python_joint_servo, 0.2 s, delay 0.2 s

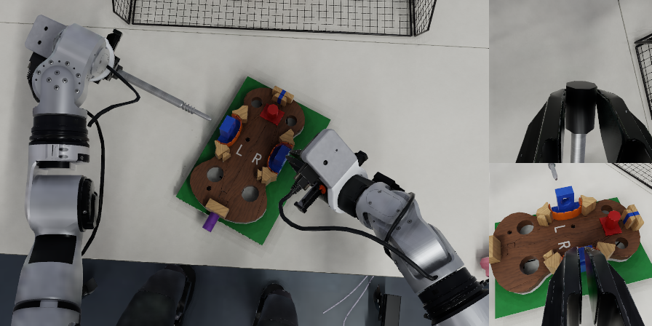R joints -68 -71 63 -11 75 22 20, 324 -63 130, 41 73 -55, 87 -50 -1, 5. L joints -78 31 13 64 -87 25 80, 414 246 94, 28 17 -94, 94 -24 24, 22. Camera 144 -33 823, 22 5 -97, 21 -98 0
right.servo_j([-1.179, -1.247, 1.095, -0.186, 1.304, 0.388, 0.356])
right.gripper.move(0.005)
left.servo_j([-1.365, 0.539, 0.219, 1.118, -1.522, 0.438, 1.388])
left.gripper.move(0.022)

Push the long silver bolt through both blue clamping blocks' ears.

left.servo_j([-1.380, 0.521, 0.198, 1.172, -1.505, 0.428, 1.320])
left.gripper.move(0.010)
